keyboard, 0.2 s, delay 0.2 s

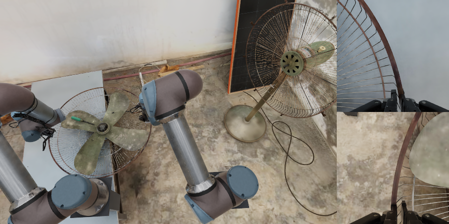R -123 1209 598, -1 100 0, -99 -1 -12, 9. L -778 1214 498, 1 100 1, -100 1 -3, 7. Camera 1339, 0 87 49, 100 0 0

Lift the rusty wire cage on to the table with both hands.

R> a12 s2 x9 L> a11 s2 x7
